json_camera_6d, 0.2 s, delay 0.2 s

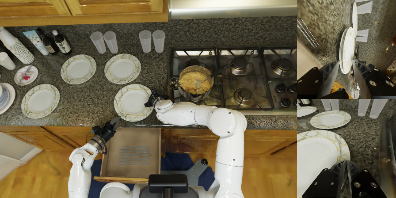R 27 -13 1258, -22 -26 94, 92 -37 11, 0. L -167 119 1189, 50 -58 64, 10 -70 -71, 35. Camera 1144, -8 -46 -88
{"right": {"position": [0.027, -0.013, 1.258], "rotation": [-0.319, -0.893, -0.317, 0.923, -0.369, 0.111], "gripper": 0.000}, "left": {"position": [-0.167, 0.119, 1.189], "rotation": [-0.859, -0.422, 0.290, 0.104, -0.698, -0.708], "gripper": 0.035}}

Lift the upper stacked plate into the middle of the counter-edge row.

{"right": {"position": [0.027, -0.008, 1.260], "rotation": [-0.324, -0.895, -0.308, 0.922, -0.372, 0.111], "gripper": 0.000}, "left": {"position": [-0.167, 0.119, 1.189], "rotation": [-0.860, -0.420, 0.290, 0.103, -0.699, -0.708], "gripper": 0.034}}
